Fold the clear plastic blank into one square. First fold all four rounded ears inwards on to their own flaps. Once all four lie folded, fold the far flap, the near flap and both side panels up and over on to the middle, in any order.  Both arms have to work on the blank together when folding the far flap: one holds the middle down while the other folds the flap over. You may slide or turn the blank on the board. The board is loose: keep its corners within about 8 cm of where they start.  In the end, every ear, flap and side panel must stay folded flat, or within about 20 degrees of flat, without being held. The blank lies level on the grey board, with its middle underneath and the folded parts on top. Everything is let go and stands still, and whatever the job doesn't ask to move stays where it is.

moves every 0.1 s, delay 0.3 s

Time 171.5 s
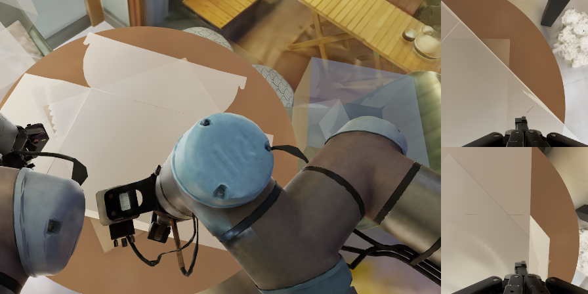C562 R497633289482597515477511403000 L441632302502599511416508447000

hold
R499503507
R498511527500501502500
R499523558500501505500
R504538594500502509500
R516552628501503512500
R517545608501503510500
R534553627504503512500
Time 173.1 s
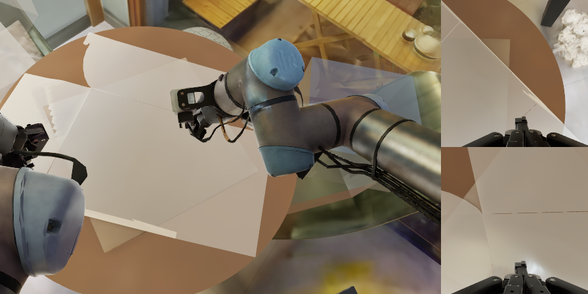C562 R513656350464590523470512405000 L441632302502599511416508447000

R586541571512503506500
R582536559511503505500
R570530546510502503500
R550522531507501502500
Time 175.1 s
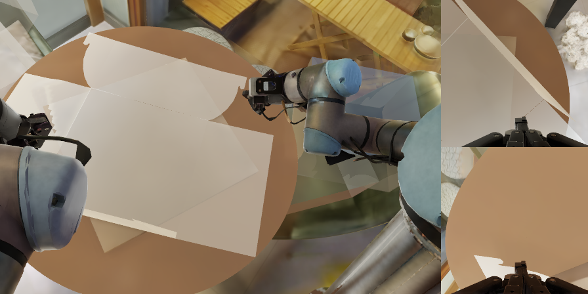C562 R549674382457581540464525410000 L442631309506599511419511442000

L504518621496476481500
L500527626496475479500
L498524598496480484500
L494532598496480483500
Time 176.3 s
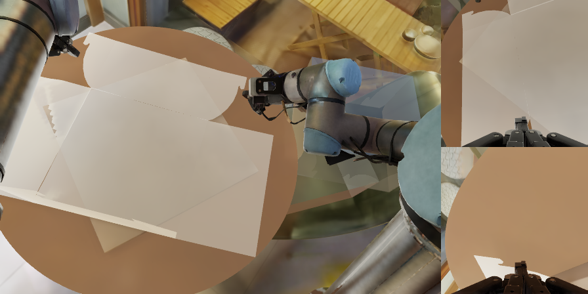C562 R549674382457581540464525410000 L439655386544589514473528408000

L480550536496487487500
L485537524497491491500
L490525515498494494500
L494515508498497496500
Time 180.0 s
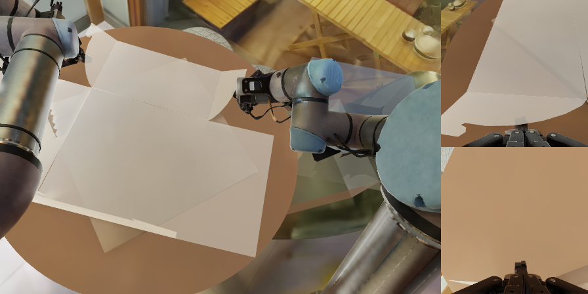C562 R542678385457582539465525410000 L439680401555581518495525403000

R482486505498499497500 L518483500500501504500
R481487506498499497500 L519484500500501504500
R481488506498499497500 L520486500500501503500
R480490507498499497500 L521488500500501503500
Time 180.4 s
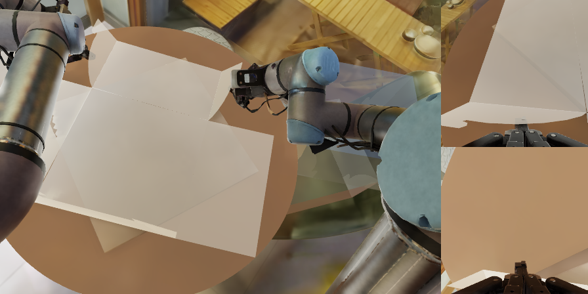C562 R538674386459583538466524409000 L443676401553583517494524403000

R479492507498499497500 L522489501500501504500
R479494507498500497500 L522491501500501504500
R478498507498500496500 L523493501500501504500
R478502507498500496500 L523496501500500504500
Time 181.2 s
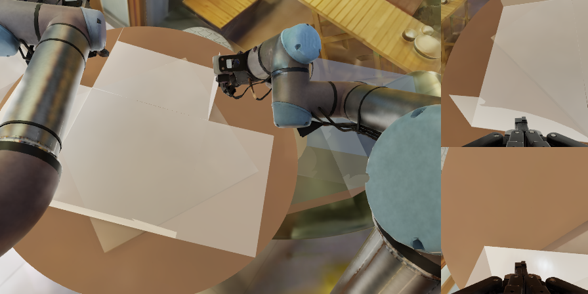C562 R529670389463586535468524408000 L452673401548586516491523403001

R482514505 L520508500
R484515505 L518510500
R485516504 L516511500
R488514504 L513509500
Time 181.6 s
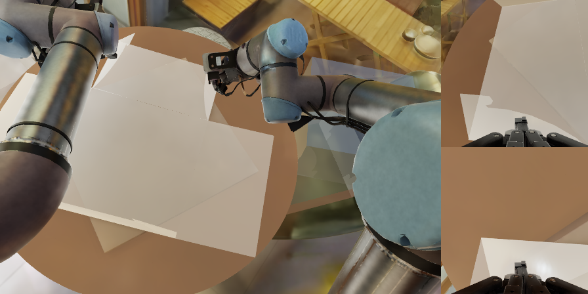C562 R524672391465587534469523408000 L457674401546587516490523403000

R490513503 L511509500
R493512502 L509509500
R494510502 L508508500
R496508501 L506507500
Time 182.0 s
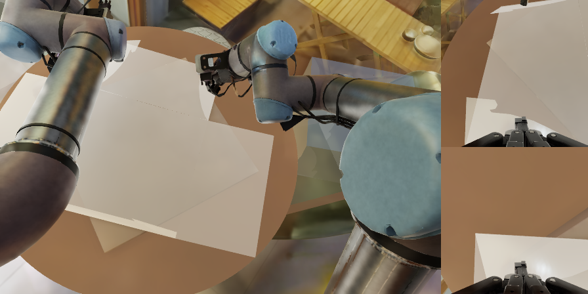C562 R520675392465587533469523408000 L461676401546587516490523403000

R497506501 L505506500
R498505501 L503504500
R499504500 L502503500
R499503500 L502503500
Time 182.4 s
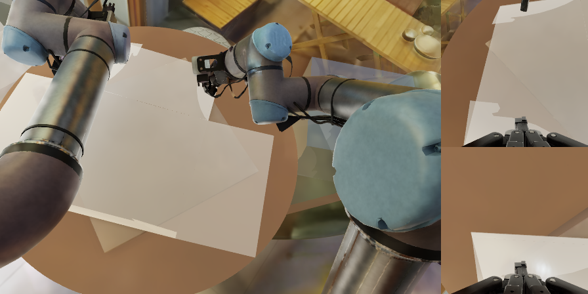C562 R519677392465587533469523408000 L462678401546587516490523403001

R500496500 L501497499
R500490500 L501490499
R500487500 L501487499
R500481500 L501481500
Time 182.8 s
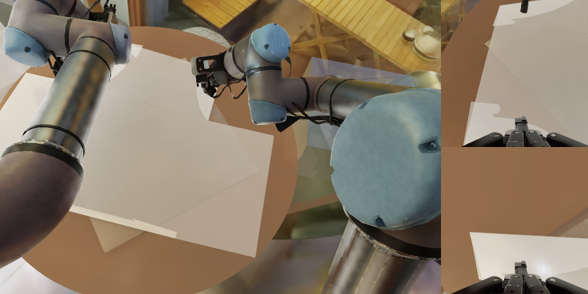C562 R519678392465587533469523408000 L463678401546587516490523403001

R500478500 L500475501
R500479500 L500475501
R500483500 L500480501
R500488500 L500485501
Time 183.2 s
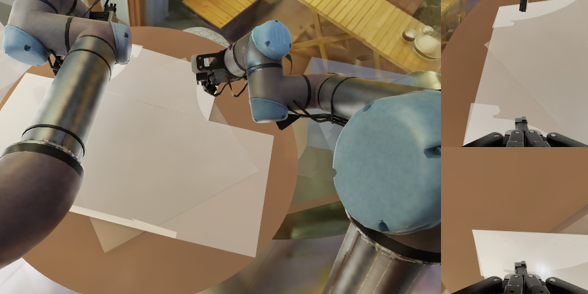C562 R519675392465588533469523408000 L463677401546588515490522403001

R500493500 L500489501
R500496500 L500492501
R500497500 L500493501
L500494501
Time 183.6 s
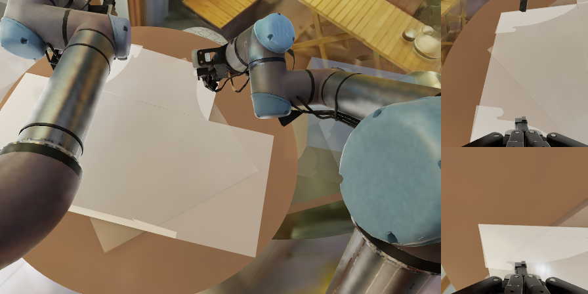C562 R519671392465588533469523408000 L463673401546588515490522403001

L500495501
L500496501
L500498500
hold
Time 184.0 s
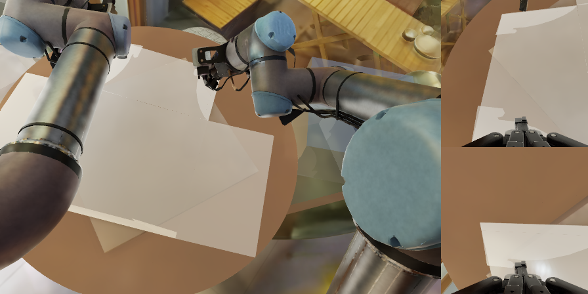C562 R519670392465587533469523408000 L463672401546587516490523403001

hold
hold
hold
L500502500
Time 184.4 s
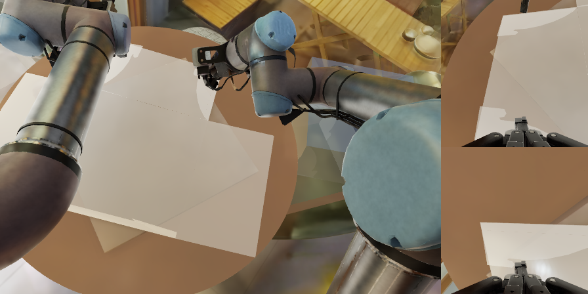C562 R519670392465587533469523408000 L463671401546587516490523403001

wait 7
L500500499501501501500
L500500498502503502500
L500499496504506502500
L500498495505509503500
L500495493507511503500
L499495492508514504500
L499495490510517504500
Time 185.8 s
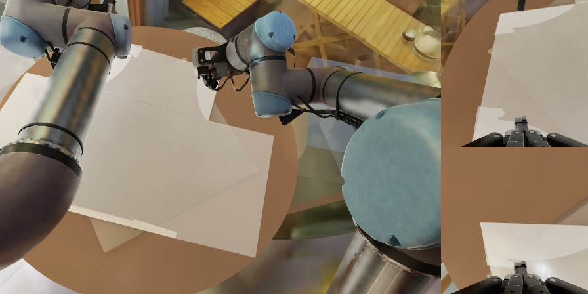C562 R519670392465587533469523408000 L463672401545588516486524404001

L499495488511519505500
L499495487513522506500
L499495485514524506500
L499495483515526507500
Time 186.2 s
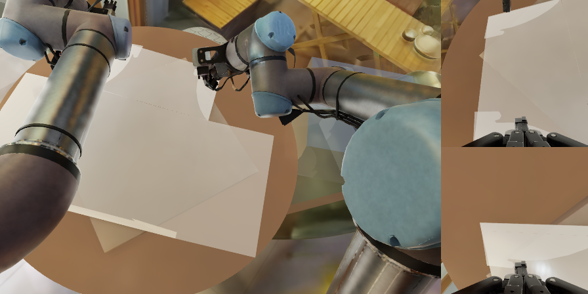C562 R519671392465587533469523408000 L463672399544588516474530408001

L498495481516528508500
L498495479517530508500
L498495477517532509500
L498495475518533509500
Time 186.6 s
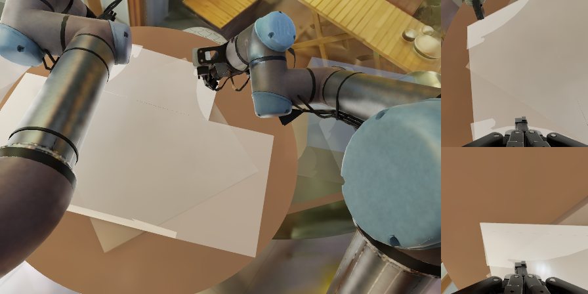C562 R519671392465587533469523408000 L462671395543589518454538420001

L498495474518535510500
L498495472519536511500
L498495470519537511500
L497496468520538512500
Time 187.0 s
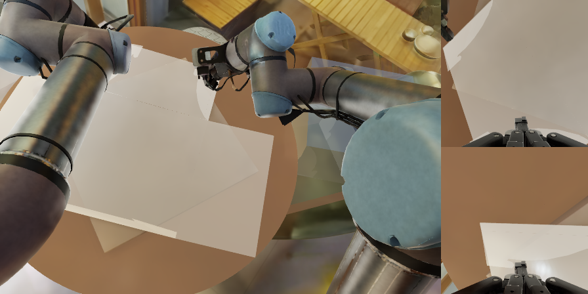C562 R519671392465587533469523408000 L462671390541589519432544441001

L497496466520539512500
L497496464520540512500
L497497463520541512500
L496497461520541513500
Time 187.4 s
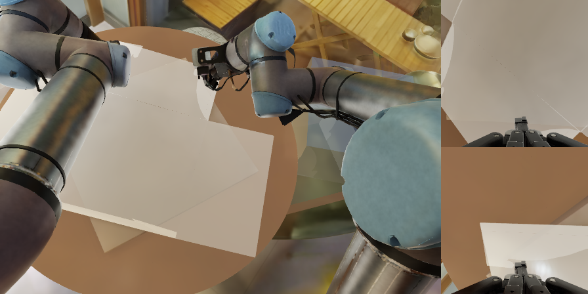C562 R519671392465587533469523408000 L461670381539590521413543477001

L496498460520541513500
L496498459519541514500
L496498458519541514500
L496499457519541514500
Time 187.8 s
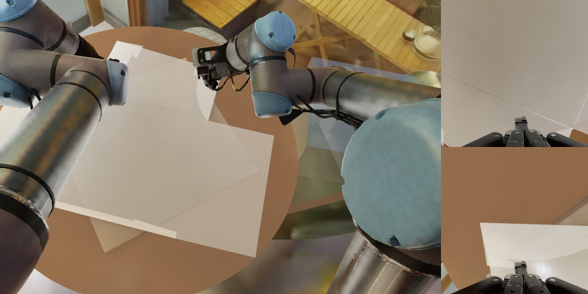C562 R519671392465587533469523408000 L460670374537590523407536510001

L495499456518541514500
L495499455518541514500
L495500455517540514500
L495500455517540514500
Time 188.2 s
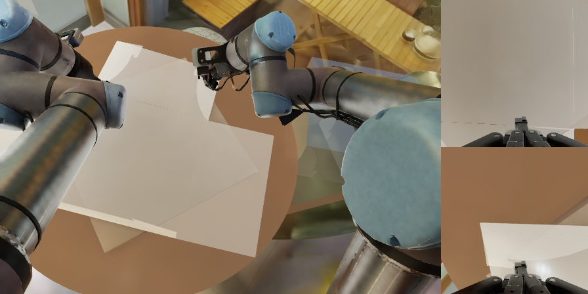C562 R519671392465587533469523408000 L459670364535590524414521546001

L495501455516539514500
L495501456516538513500
L495501457515536513500
L495501458514535513500
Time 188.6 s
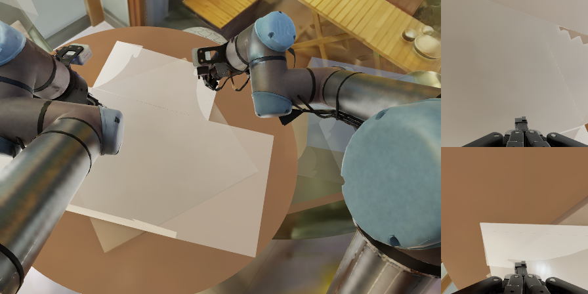C562 R519671392465587533469523408000 L458670353533591526433503574001

L495502459513533513500
L495502460513532512500
L495502462512530511500
L495502464511528511500
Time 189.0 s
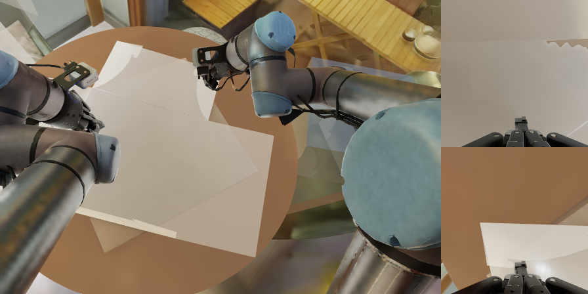C562 R519671392465587533469523408000 L457671343531591527458487590001

L495501467510526510500
L496501469509524509500
L496501472508521509500
L497501475507519508500
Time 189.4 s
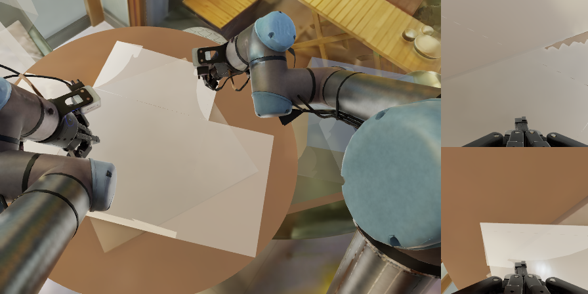C562 R519671392465587533469523408000 L456672334529591528484475596001

L497501478506516507500
L497501482505514505500
L498500485504511504500
L499500489503508503500
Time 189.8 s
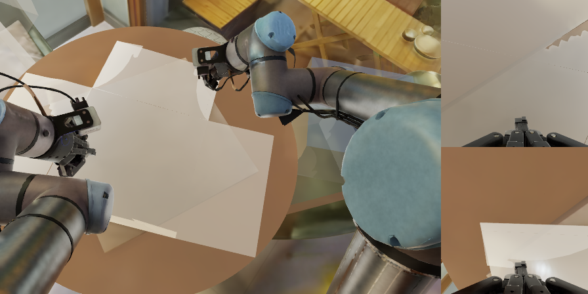C562 R519671392465587533469523408000 L455672327528591529502469595001

L499499493502504502500
L499499496
L500499498
hold
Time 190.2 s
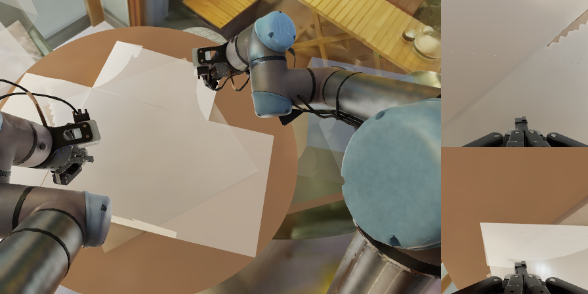C562 R519671392465587533469523408000 L454673324527592530512466593001

hold
hold
hold
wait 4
R502501503495506499500 L500505501
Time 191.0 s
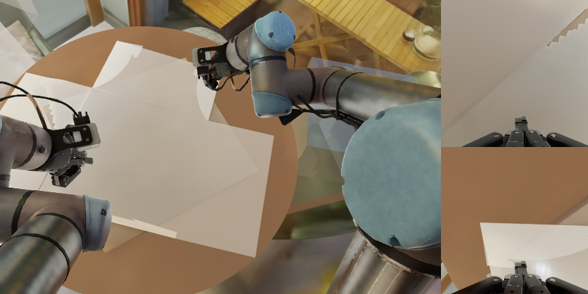C562 R519671392465588533469523408000 L454672324527591530512466593001

R504502506490513498500 L500510503
R506502509485519498500 L501514504
R507504511482523497500 L501518505
R508504512480525497500 L501517503
R508504513479526497500 L501515501
R508504513479526497500 L500512500
R508504513479526498500 L500510498
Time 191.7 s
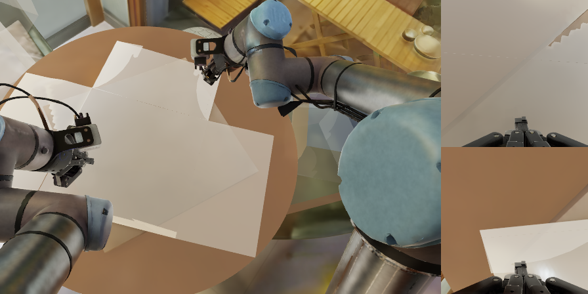C562 R520671395471592527455512412000 L454676324527591530512466593001

R508504512479526498500 L500507498
R508504512479526498500 L500506498
R508504512479527497500 L500505499
R508504513479527497500 L500504499
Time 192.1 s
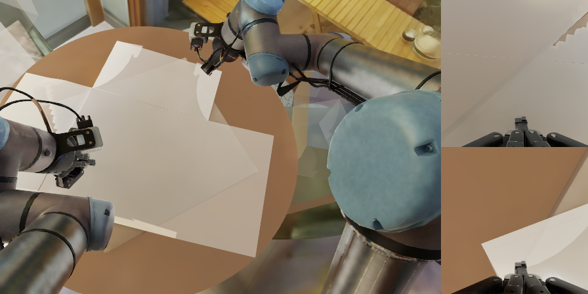C562 R522672398479597515435497424000 L454678324527591530512466593001

R508504513479527497500 L500504499
R508504513479526497500 L500504499
R509504513479526497500 L500504498
R509504512479526497500 L500504498
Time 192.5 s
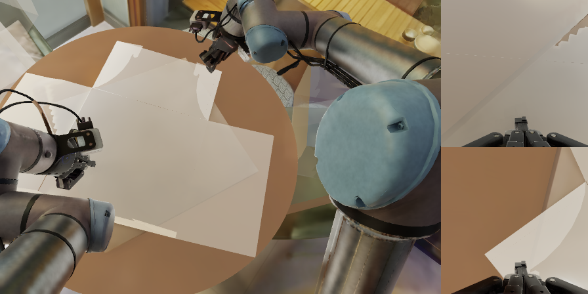C562 R524672401482598503421488440000 L454679324527591530512466593001

R508504512479527498500 L500504499
R508504512479526498500 L500503499
R506503509484521498500 L500502499
R506503509485519498500
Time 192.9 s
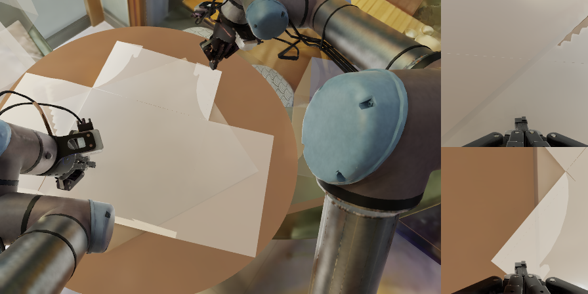C562 R526673404484598488409480464000 L454680324527591530512466593001

R505503508486518498500
R505503508487516498500
R505503508487516499500
R504503508488516499500
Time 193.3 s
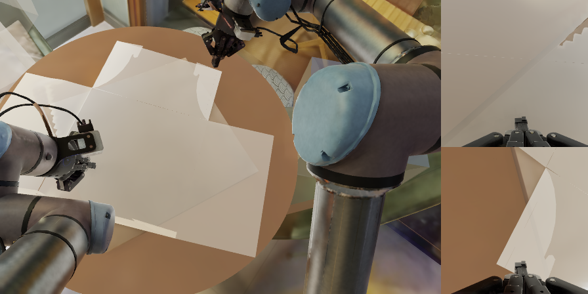C562 R527673406483596479404479480000 L454680324527591530512466593001

R504503507488515499500
R504502507489514499500
R504502506490512499500
R503502506491511499500
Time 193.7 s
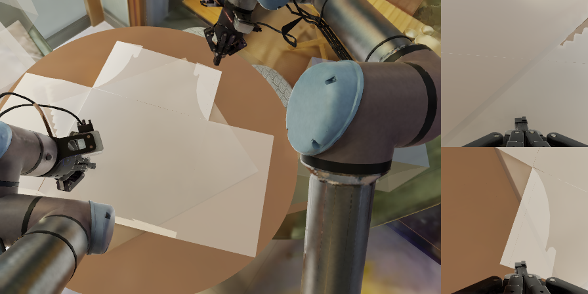C562 R528673408480594472402478496000 L454680324527591530512466593001

R503503505492510499500
R503503505492510499500
R503503504493509499500
R502502504493508499500
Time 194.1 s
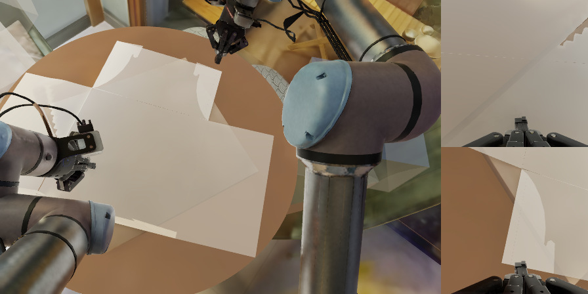C562 R529673409478592467402479507000 L454680324527591530512466593001

R502502503495507500500
R502502503495506500500
R502502503495506500500
R502502503495506500500
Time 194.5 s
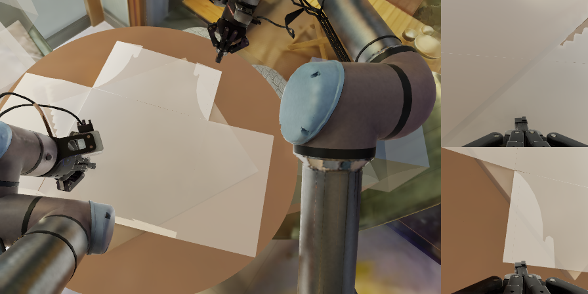C562 R530674410476590463403481516000 L454680324527591530512466593001

R502502503494507499500
R502503504494507499500
R502503504494507499500
R502503504494507499500
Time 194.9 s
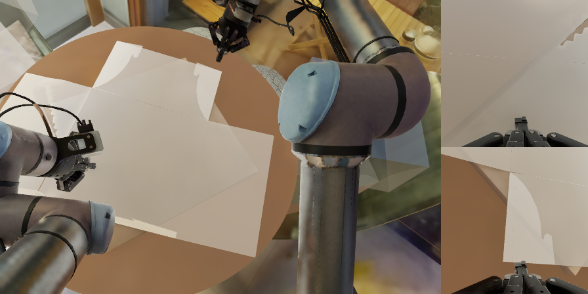C562 R530674411475589461404482521000 L454680324527591530512466593001

R502502503495507500500
R502502502496505500500
R501502502497504500500
R501502501
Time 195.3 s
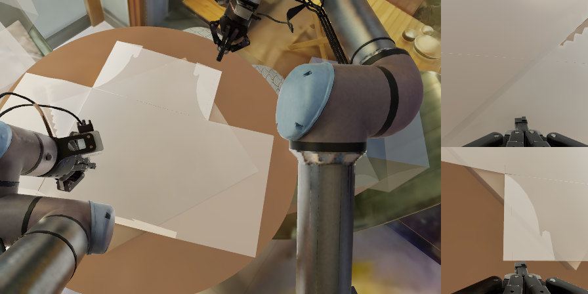C562 R530674412473587458405484527000 L454680324527591530512466593001

R501502501
R501502500
hold
hold
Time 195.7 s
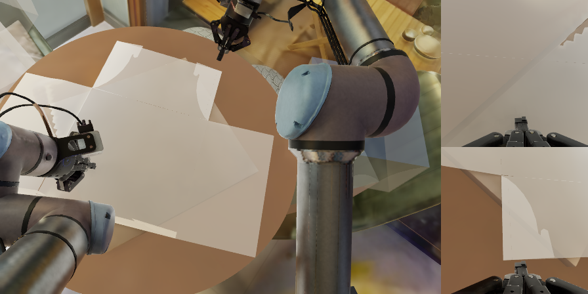C562 R530674412472586457406484530000 L454680324527591530512466593001

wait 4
R499506500
R498512499
R498518499
R497521499
R497522499
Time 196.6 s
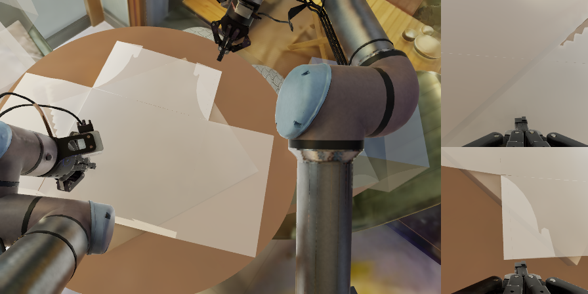C562 R531675412472586457406484531000 L454680324527591530512466593001

R497523499
R498521497
R498518495
R497513492
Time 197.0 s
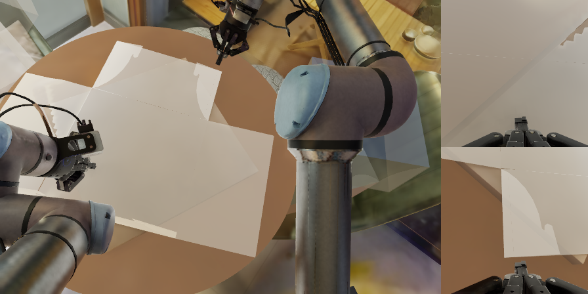C562 R530680412472586457406484531000 L454680324527591530512466593001

R497508489
R496500487
R496494486
R496488488
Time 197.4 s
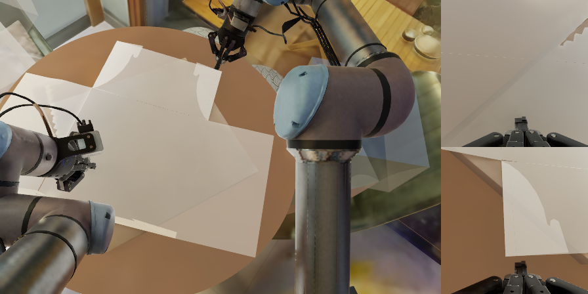C562 R530685411472586457406484531000 L454680324527591530512466593001

R496482491
R496478494
R497476496
R497474495
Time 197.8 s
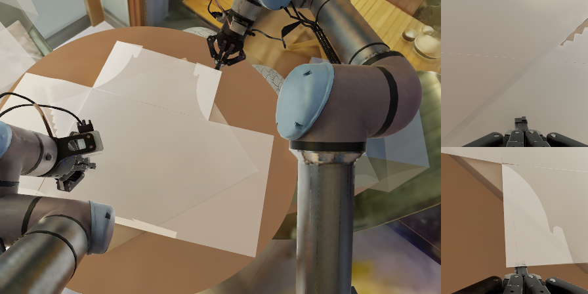C562 R529684408472586457406484531000 L454680324527591530512466593001

R497474495
R497472495
R497473495
R497473494
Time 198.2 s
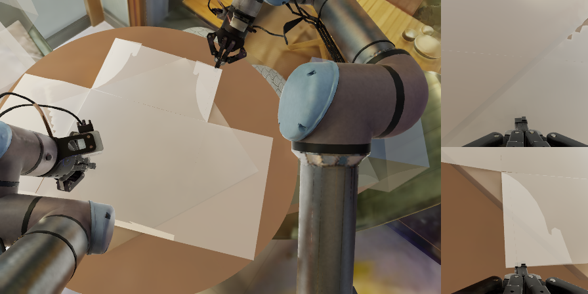C562 R529679406472586457406484531000 L454680324527591530512466593001

R497473493
R497473492
R497475492
R497475491501499500500
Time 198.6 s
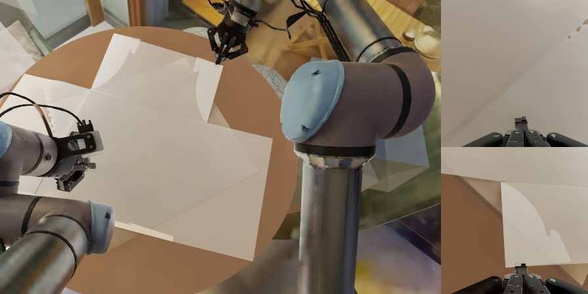C562 R528673405472586457406484531000 L454680324527591530512466593001

R497475490
R497475489
R497476489
R497477488
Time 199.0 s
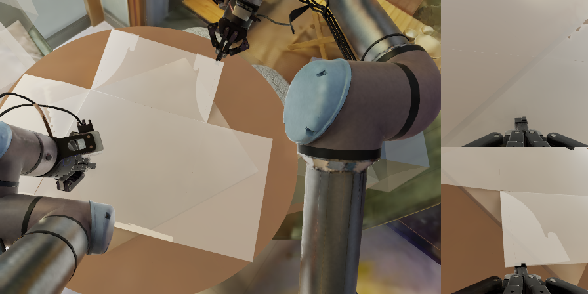C562 R528668403472586457406484530000 L454680324527591530512466593001

R497477487
R497477486
R497478486
R496478485
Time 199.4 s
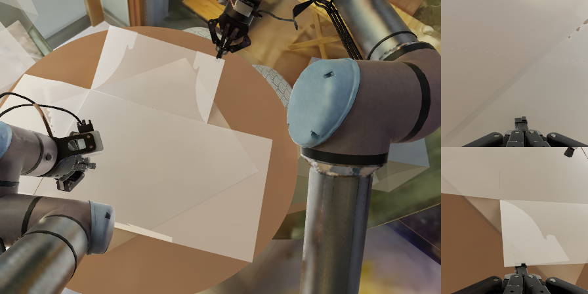C562 R527663401472586457406484530000 L454680324527591530512466593001

R496479485501500499500
R496479484
R496480484
R496480484
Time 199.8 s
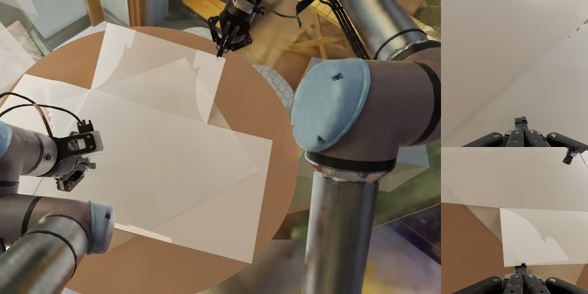C562 R527658397472586457406484530000 L454680324527591530512466593001

R496481483
R495481482
R495482482
R495483481501500499500
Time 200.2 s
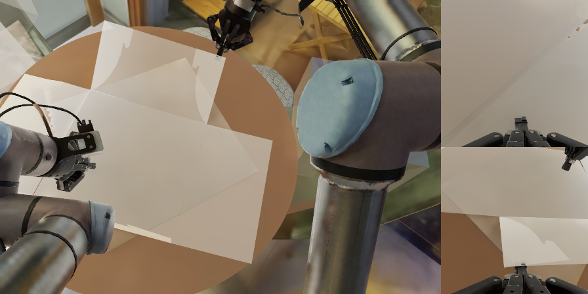C562 R526654393473586458406485530000 L454680324527591530512466593001

R495484480
R495485479
R495486480
R495488479
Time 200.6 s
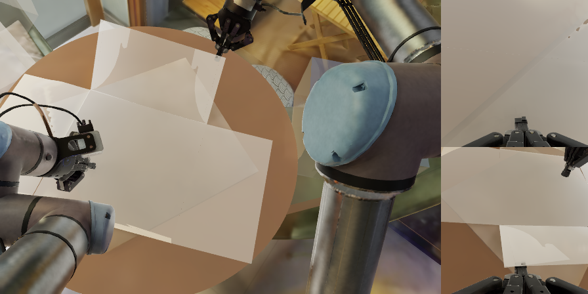C562 R525650389473587458406485530000 L454680324527591530512466593001

R494489478501499500500
R494491478
R493492478
R493492477
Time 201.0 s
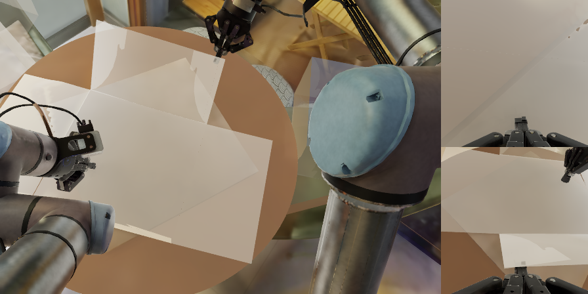C562 R523647384473587458406485530000 L454680324527591530512466593001

R493493477501500500500
R493493476
R493493477
R493494477502500499500
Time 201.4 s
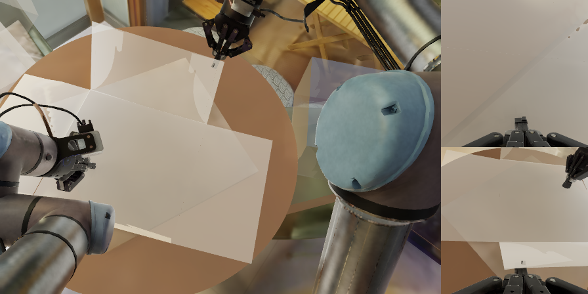C562 R522646379474587458405485529000 L454680324527591530512466593001

R493496477
R493497477
R493498477
R493499477
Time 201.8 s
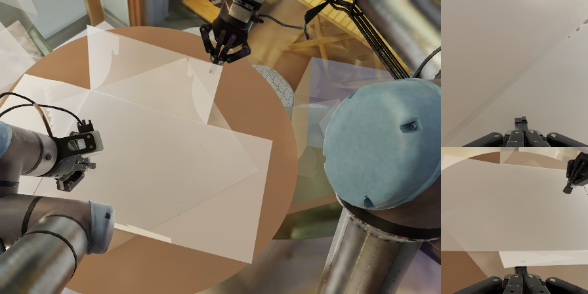C562 R521645374474587459405485529000 L454680324527591530512466593001

R493500477
R493500476
R493501477
R493502477
